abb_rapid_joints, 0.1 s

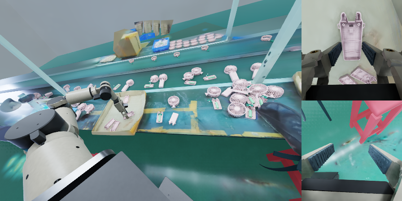R joints 119 -88 69 83 -10 -60 -154, 504 -443 -144, 52 -3 -85, -4 -100 1, 76. L joints -11 11 2 -109 -84 78 0, 396 627 26, 0 0 -100, -50 -86 1, 47. Base. Head 41 52. Camera 247 33 642, 42 58 -70, 61 -75 -26
T_ROB_R: MoveAbsJ [119.2,-88.2,69.4,83.5,-10.2,-60.2,-153.7], vmax, fine, tool0;
T_ROB_R: g_MoveTo 75.6;
T_ROB_L: MoveAbsJ [-11.0,10.8,2.0,-108.8,-83.7,77.8,-0.1], vmax, fine, tool0;
T_ROB_L: g_MoveTo 46.8;
Set_base [0.0,0.0,0.0];
Set_head [41.2,51.6];

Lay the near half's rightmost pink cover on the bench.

T_ROB_L: MoveAbsJ [-13.3,10.5,0.3,-109.6,-85.4,81.6,-0.1], vmax, fine, tool0;
T_ROB_L: g_MoveTo 27.7;
Set_head [41.1,51.5];
